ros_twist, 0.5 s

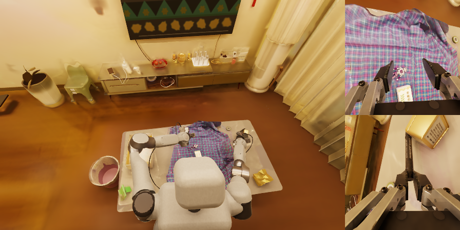R 699 -596 50, 72 -31 -62, -69 -25 -68, 13. L 613 -97 189, 50 -34 -80, 3 -91 40, 50. Camera -117 70 1427, 62 0 -78, -4 -100 -3

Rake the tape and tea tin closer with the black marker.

right_twist: {linear: {x: -0.011, y: -0.031, z: -0.001}, angular: {x: 0.12, y: -0.22, z: -0.65}}
right_gripper: {position: 0.000}
left_twist: {linear: {x: 0.000, y: 0.000, z: 0.000}, angular: {x: 0.00, y: 0.00, z: 0.00}}
left_gripper: {position: 0.050}
